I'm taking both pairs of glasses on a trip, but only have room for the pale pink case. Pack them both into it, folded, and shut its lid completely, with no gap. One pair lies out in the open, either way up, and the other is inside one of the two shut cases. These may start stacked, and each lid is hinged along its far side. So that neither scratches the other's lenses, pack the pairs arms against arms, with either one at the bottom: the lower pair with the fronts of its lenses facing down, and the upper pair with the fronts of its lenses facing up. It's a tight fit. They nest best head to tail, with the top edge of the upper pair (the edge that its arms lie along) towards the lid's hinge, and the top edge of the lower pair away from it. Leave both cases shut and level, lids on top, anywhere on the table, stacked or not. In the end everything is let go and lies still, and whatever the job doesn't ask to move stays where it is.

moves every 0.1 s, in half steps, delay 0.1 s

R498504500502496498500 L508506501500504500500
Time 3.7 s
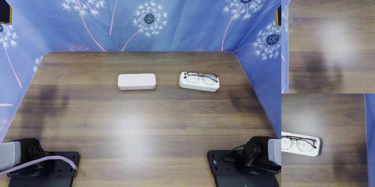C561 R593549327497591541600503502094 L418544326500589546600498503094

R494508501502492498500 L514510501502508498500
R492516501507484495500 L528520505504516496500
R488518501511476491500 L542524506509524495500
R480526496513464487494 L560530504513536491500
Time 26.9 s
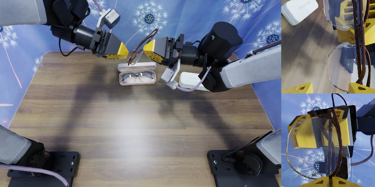C561 R502571323401493515500407462002 L492572329592536485524417449029

R496518498 L497456510482496480500
R498520500 L495462508486498482500
R500520500 L495470508493500485500
R500522500 L497474508497500488500
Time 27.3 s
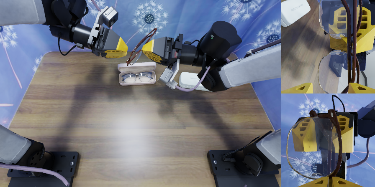C561 R502571322401493514501408460002 L491569330594530484521412457029

R500520500 L497476508499500490500
R500514500 L495476508501500490500
R500508498 L497478508503500490500
R502504498 L497480508503500492500
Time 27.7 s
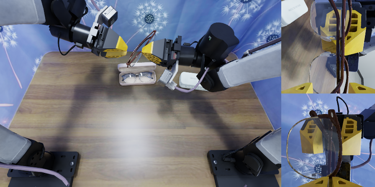C561 R501573322401494514500408461002 L491569330595528484520411458029

R502504498 L499484506503502494500
R502504498 L500488504
R502504500 L500496502
R502504500
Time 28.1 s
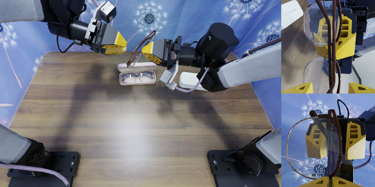C561 R501573322401494513500408460002 L491566331595525484517411458029

R502504500
R500504500
R502504500
R502504500
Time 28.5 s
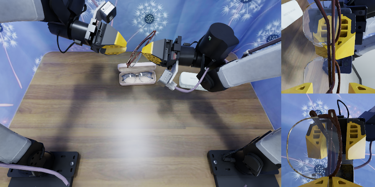C561 R501573322401494513500408461002 L491566331595525484516411457029

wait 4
L510504499500502502500
L521504496500508502500
L533508495498512502500
L537510494500514502500
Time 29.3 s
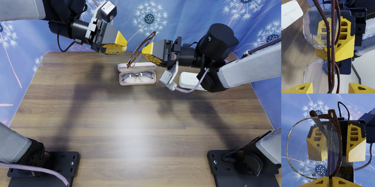C561 R501573322401495513500408461002 L491566332595526483516411458029

L539510490500516502500
L533508487500514502500
L530508487504512500500
L524506484504510500500
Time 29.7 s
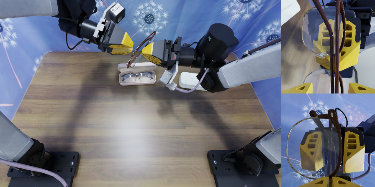C561 R501573322401495513500408461002 L496568332594526476515410459029

L524506482502508500500
L524506482500508502500
L524508482500508502500
L518508484498506502500
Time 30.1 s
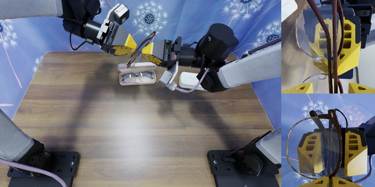C561 R501573322401495513500408461002 L498568331593526474513410458029

L513506489
L511506491500504502495
L511506491500504502495
L511504491500504502493
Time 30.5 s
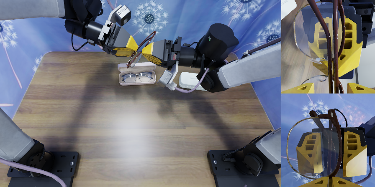C561 R501573322401495513500408461002 L499569330593526473513410458025

L511504489500504502493
L509502491500502502493
L505502494500502502493
L500504498500500502493
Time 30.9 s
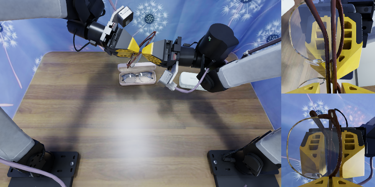C561 R501573322401495513500408461002 L500569329592526471512410458015

L500502500500500500494
L500502500500500500495
L500502500500500500495
L500502500500500500495
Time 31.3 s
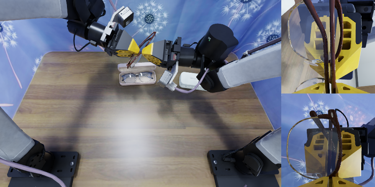C561 R501574322401495513499408461002 L501569329592527471513410458007

L500502500500500500495
L500502500500500500495
R498498500500500500514 L500500500500500500506
R498498500500500500513
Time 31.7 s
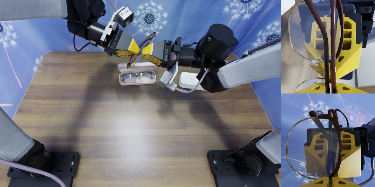C561 R501574322401495513499408461004 L500569329592527471514410459007

R500498500500500500508
hold
R514498501500504500500
R526498503498508500500
R551500497498514500500 L487496505500496498500
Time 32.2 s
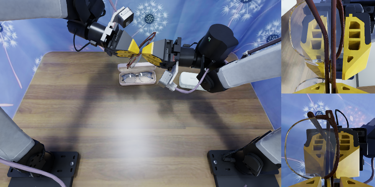C561 R502574322401495513499408462014 L500570329592528472514410458007

R573496498500520500500 L477492510500492498500
R585498497494528499500 L459496510508492503500
R587502497490532497500 L443498508514492505500
R552512501479530494500 L437504505527498513500
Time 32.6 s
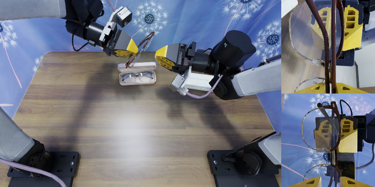C561 R513576320403498524494406466014 L498570330592528473515410459007

R519518510471530491500 L439510506540506518500
R499522514467530491500 L441514506552514524500
R494522515467532491500 L441520510560518526500
R492522515467532491500 L437528509557518528500
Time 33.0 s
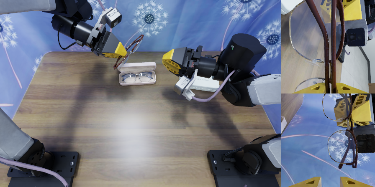C561 R516580321407510536484402486014 L490571328589538474521417449007

R494524519465534490500 L433530505555518532500
R494518521467534491500 L431526503553518534500
R493512525467534492500 L430522499553518534500
R491502529471534493500 L426518494551516533500
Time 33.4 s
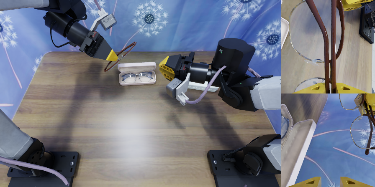C561 R515588320414528543475404513014 L484577328580556477525435428007

R489498529471534493500 L425520490549516533500
R489498527471534493500 L425526490545516535500
R489496529470534495500 L424528492545516535500
R487496529470534495500 L424530492544514537500
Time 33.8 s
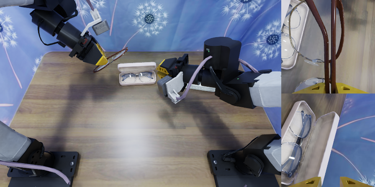C561 R513593322424545547471412537014 L476580326570570485525457413007

R487502527468532495500 L422528492544514537500
R485510525464532494500 L422526492542514537500
R486514523465532492500 L420526492540514536500
R484512522465532492500 L420528492540514536500
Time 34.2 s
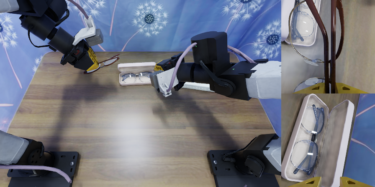C561 R512596324435560547472424559014 L468585324558582497521481404007

R484512522467532492500 L422528492540512536500
R484512522466532494500 L425526490540512536500
R482514520464530494500 L425524490536512536500
R470522521466528494500 L433520491529508531500
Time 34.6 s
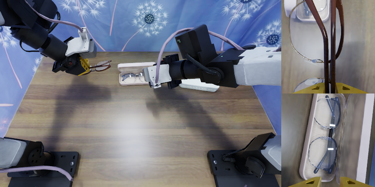C561 R510601326446574541478441578014 L460590322546588512514506401007

R457530524470526495500 L443516492523506527500
R449534525484518498500 L458510494516502520500
R451532525494512501500 L469506493508498515500
R455522523500506502500 L474502495505496511500
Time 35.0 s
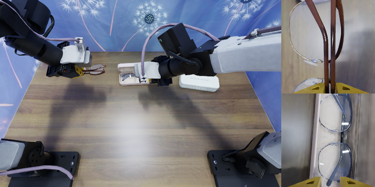C561 R505609329454582534485455588014 L455593321538590519507518402007

R460514522 L479502494503494508500
R466504519 L479500494503494506500
R470504517506500503500 L481500494501494506500
R472502515508500505500 L484498496502494504500
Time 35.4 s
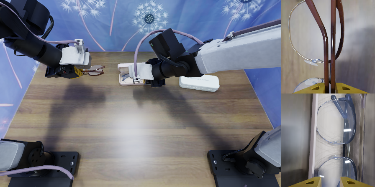C561 R501613331454582533487456589014 L453593321536591521507520402007

R474504515508498503500 L490500497
R477506512506498503500 L494502497
R479508512
R479508512
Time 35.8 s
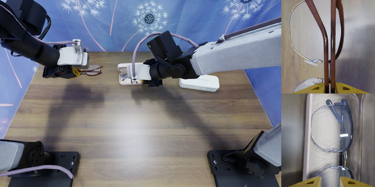C561 R499615332453581535488454588014 L452593321534591522508521402007

R479504512
R479496510506498503500
R481492510506498503500
R483490508506498503500
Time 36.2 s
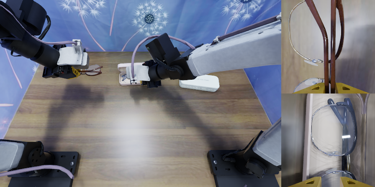C561 R498617333452581535488454588014 L452593321534591522508521402007

R485492507
R485494507
R485494505
R489494505
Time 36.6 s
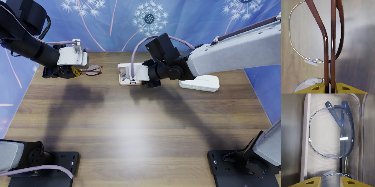C561 R497616333452580536488454588014 L452593321534591522508521402007

R493494505
R495496506
hold
hold
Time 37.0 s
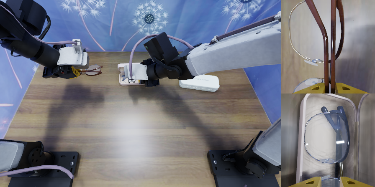C561 R496615334451579537488452587014 L452593321534591522508521402007

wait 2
R501496488
R502490480500498498500
R504482464500498496495
R509474457502498496495
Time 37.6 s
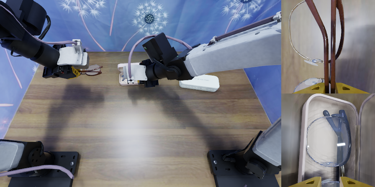C561 R495616333452580536486452587013 L452593321534591522508521402007

R511468455
R514474461500500498500
R520484466
R519490470
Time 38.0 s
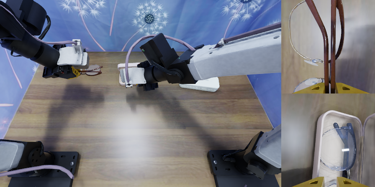C561 R494611327451580536483451585009 L452593321534591522508521402007

R519488472
R517488472498502500500
R517490472
R517492472498502498500
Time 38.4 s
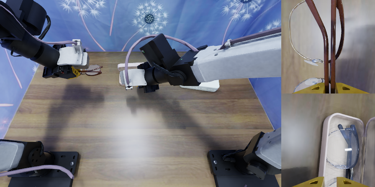C561 R494610324451580536483451585009 L452593321534591522508521402007

R519494474
R518496480
R520498486
R517500488
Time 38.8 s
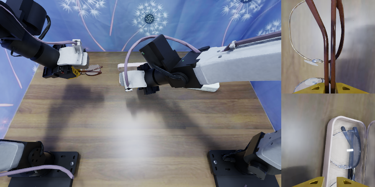C561 R494609322452580536482450585009 L452593321534591522508521402007

R518500486
R513498491
R507498495
R504500496
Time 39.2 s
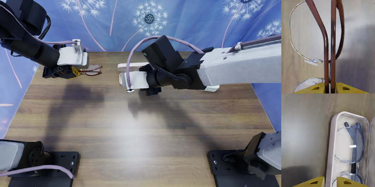C561 R496608321452580536483451586009 L452593321534591522508521402007

hold
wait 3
R501510506
R505520515500502500500
R502538522500504498500
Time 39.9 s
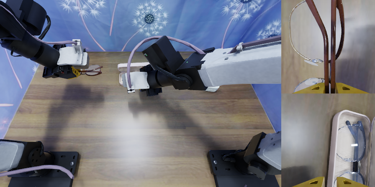C561 R496609321452580536483451586009 L452593321534591522508521402007

R503558528498506496500
R504564535498508496495
R510554543500510500495
R511536549504512502500
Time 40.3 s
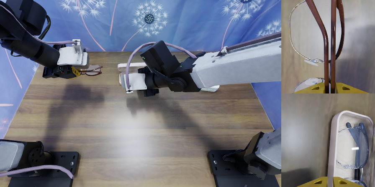C561 R495613324452579538485450585001 L452593321534591522508521402007

R511530549504510504500
R510532543504510502500
R510532539502508502500
R509530531500506500509
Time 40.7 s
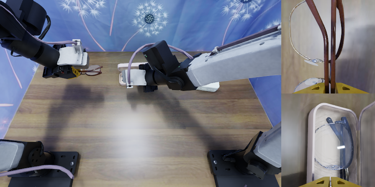C561 R494615330450575544491445583000 L452593321534591522508521402007

R509526527500506500509
R507518527502506502516
R507512527504506502511
R509512527502506502517
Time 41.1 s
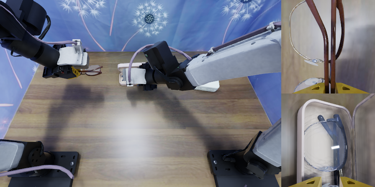C561 R494615333449573546494443582016 L452593321534591522508521402007

R509514525502506502512
R509512527502506502517
R509512527502506502512
R510516521500504500506
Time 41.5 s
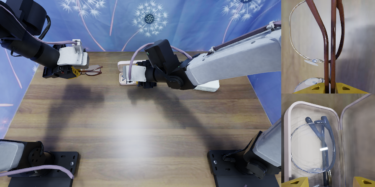C561 R494613336448570549496441581039 L452593321534591522508521402007

R510518517
R508516503496502496500
R505512492494500495500
R506494477493496493500
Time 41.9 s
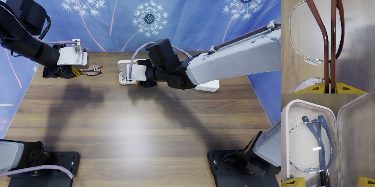C561 R494613336448570549497441581042 L452593321534591522508521402007

R508474465493494493500
R502448464494492495495
R498436466496490498495
R496466502494494497493
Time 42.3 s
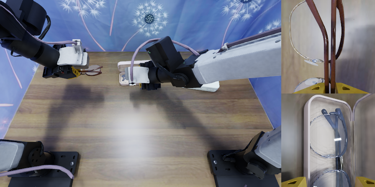C561 R498611329452577543491447585039 L452593321534591522508521402007

R490488535494496499493
R487502549492496501493
R493520548490496499493
R496524538492496497493
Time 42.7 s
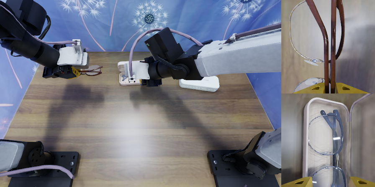C561 R498609331454580539490451587028 L452593321534591522508521402007

R487518531496494502493
R481514524500494504493
R479514524502494504493
R479514524502494504493
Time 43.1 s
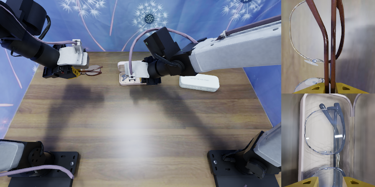C561 R498612333455581537489454588018 L452593321534591522508521402007

R477514524504494504495
R475514524503494506500
R480510520502496504500
R484508516
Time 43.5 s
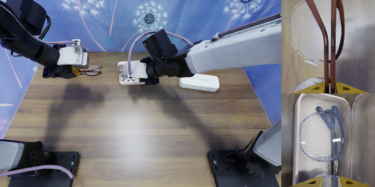C561 R496614335454580537489453587012 L452593321534591522508521402007

R484502516
R484502516502496504500
R486504515
R488504515
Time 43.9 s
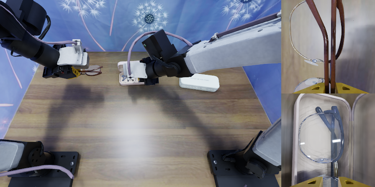C561 R496614335454580538489453587012 L452593321534591522508520402007

R491504509
R493498507
R497498508
R499498506
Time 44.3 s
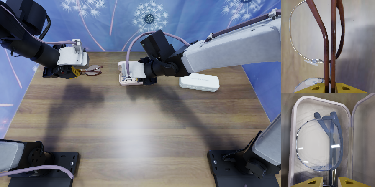C561 R494615336452580537488453587012 L452593321534591522508520402007

R502502504
hold
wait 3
R503506508
R505512515502502500500
